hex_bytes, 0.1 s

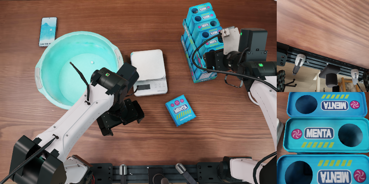R 257 724 364, -18 77 61, 96 0 29, 88. L -57 764 125, 15 94 -31, 90 0 43, 88. Camera 903, -2 95 30, 100 2 0

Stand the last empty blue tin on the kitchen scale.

800800800800800800000800800800800800800001
